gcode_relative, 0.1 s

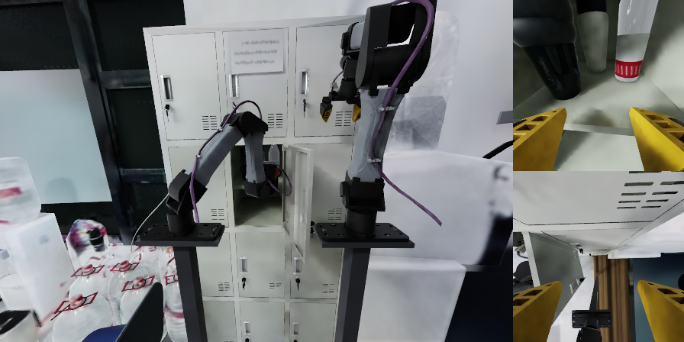R 276 -275 311, 47 -1 -88, -1 -100 0, 93. L 433 16 26, 99 12 -12, 12 -99 -5, 78. Camera -395 7 274, 97 5 -23, 5 -100 -3

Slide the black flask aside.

T2 G91 G1 X-0.5 Y6.8 Z0.3 A-0.1 B-0.3 C0.0 S84.1
